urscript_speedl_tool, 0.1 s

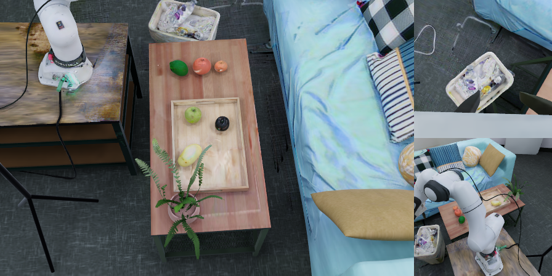R -50 1557 1550, 2 100 -1, 54 -2 -84, 80. Camera 1685, 0 89 46, 100 0 0

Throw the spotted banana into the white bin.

speedl(in_tool([0.000, 0.000, 0.000, 0.00, 0.00, 0.04]), a=5)
rq_move(0)
